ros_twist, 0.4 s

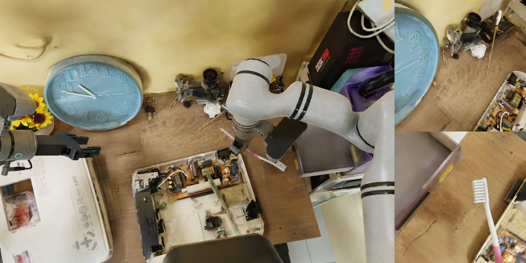R 341 -141 176, -1 -9 -100, -64 77 -7, 7. L 374 221 252, 16 -58 -80, -70 -64 32, 44. Camera 109 12 962, 34 -5 -94, -16 -99 0

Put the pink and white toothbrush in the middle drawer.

right_twist: {linear: {x: 0.004, y: -0.143, z: 0.082}, angular: {x: 0.15, y: -0.15, z: -0.19}}
right_gripper: {position: 0.000}
left_twist: {linear: {x: 0.000, y: 0.000, z: 0.000}, angular: {x: 0.00, y: 0.00, z: 0.00}}
left_gripper: {position: 0.044}
